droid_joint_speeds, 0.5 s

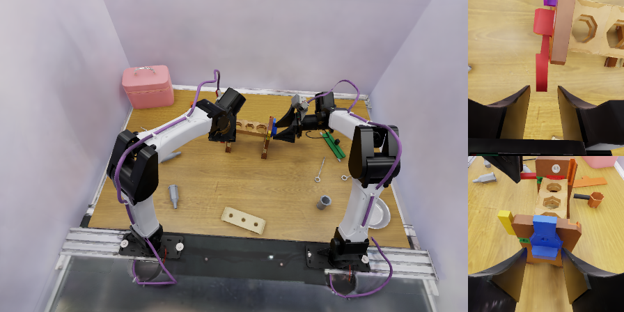R joints 6 119 85 -27 -79 -61, 417 -101 127, 0 99 -17, 100 0 0, 51. L joints -35 102 86 -45 -17 -31, 361 94 134, 55 -2 -84, 0 -100 2, 40. Camera -171 36 843, 54 2 -84, 6 -100 2

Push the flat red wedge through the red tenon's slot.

[0.00, -0.17, -0.37, 0.76, 0.10, 0.58, 0.40, -0.03, -0.16, -0.32, 0.25, 0.00, 0.16, 0.54]
